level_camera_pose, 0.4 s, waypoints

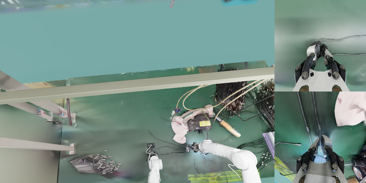R 529 1609 66, -27 96 0, 2 0 100, 2. L 142 1609 29, -3 91 42, 100 -1 8, 2. Camera 1628, 0 93 38, 100 0 0
R632902267473596500502500600002 L535902257497591542600499508002

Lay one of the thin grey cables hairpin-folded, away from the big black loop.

R625903264474597499500501600000 L525903256496591542600500509000
